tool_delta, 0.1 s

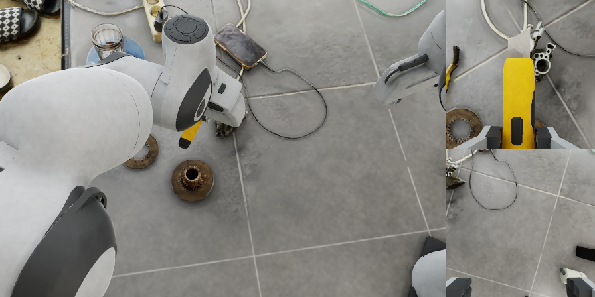R 345 670 394, 0 100 0, 91 0 41, 78. L -52 829 426, 1 100 -1, 92 -2 -40, 25. Camera 994, 0 92 38, 100 0 0

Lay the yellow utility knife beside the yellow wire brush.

R500500500 L494461491502500508475
